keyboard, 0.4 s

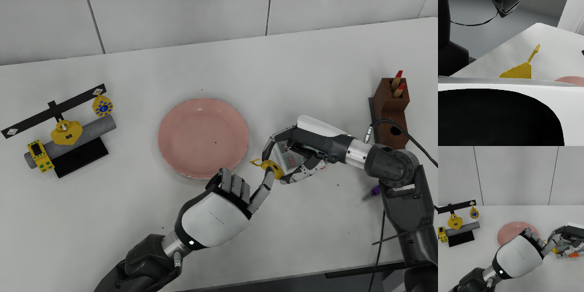R 112 976 451, -77 30 -57, -62 -12 77, 42, tips -61 121 175, -55 185 167, -41 122 106, -58 127 97, -85 124 93. L 59 867 381, 45 28 85, 64 -77 -8, 62, tips -4 111 189, -5 194 181, 5 124 115, 23 129 113, 45 130 116. Camera 1093, 0 89 46, 100 0 0

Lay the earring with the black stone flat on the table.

R> a4 r32 s28 k9 j13 x19 L> z7
